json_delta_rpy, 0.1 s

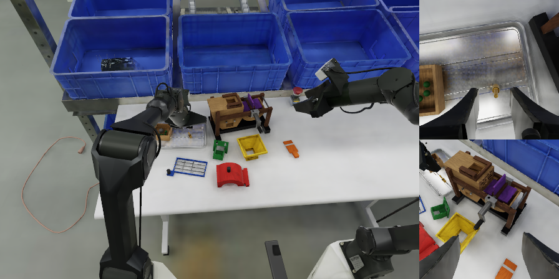R 357 -194 252, 56 53 -64, 69 -73 0, 59. L 461 144 78, 40 -17 -90, -26 -96 6, 29. Camera -137 126 733, 62 -7 -78, -11 -99 0

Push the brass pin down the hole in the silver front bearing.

{"right": {"grip": 0.60}}
